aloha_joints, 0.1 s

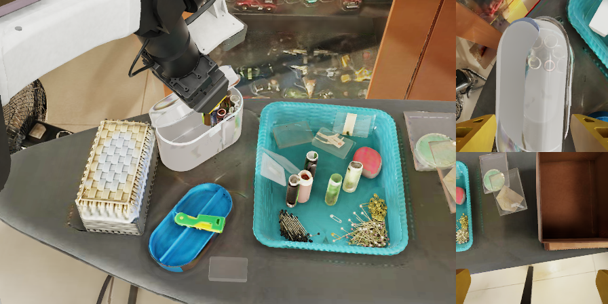R joints -13 77 98 -84 -6 -10, 275 -352 304, 47 1 -88, -1 -100 -1, 94. L joints -21 108 94 -54 -2 15, 418 152 142, 37 -11 -92, -56 -82 -12, 54. Camera -124 -1 709, 60 12 -79, 18 -98 0
[-0.373, 1.889, 1.648, -0.941, -0.026, 0.256, 0.58, -0.219, 1.340, 1.717, -1.465, -0.105, -0.179, 1.00]

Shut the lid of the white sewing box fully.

[-0.395, 1.847, 1.589, -0.925, -0.020, 0.269, 0.59, -0.219, 1.340, 1.717, -1.465, -0.105, -0.179, 1.00]
